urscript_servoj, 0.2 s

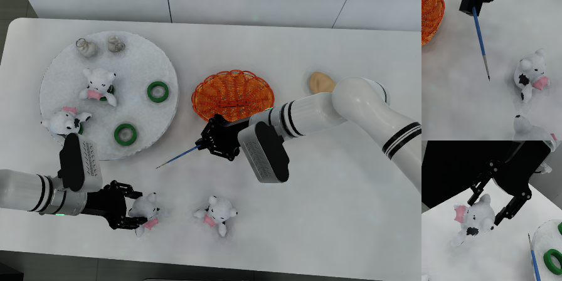R joints 52 95 -124 -55 -71 -60 62, 371 14 156, -2 73 -68, 76 45 47, 3. L joints -11 -106 85 90 114 96 -120, 253 142 108, 0 -60 -80, -94 -26 20, 47. Camera 148 -3 925, 29 0 -96, 1 -100 0
servoj([0.9000, 1.6658, -2.1622, -0.9624, -1.2323, -1.0434, 1.0771]) # right
rq_move(244) # right
servoj([-0.1920, -1.8575, 1.4909, 1.5647, 1.9865, 1.6774, -2.0918]) # left
rq_move(63) # left

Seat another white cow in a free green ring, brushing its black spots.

servoj([0.8984, 1.6830, -2.1780, -1.0026, -1.2504, -1.0195, 1.0940]) # right
rq_move(255) # right
servoj([-0.3343, -1.7922, 1.5134, 1.5002, 1.9445, 1.7336, -1.9609]) # left
rq_move(247) # left
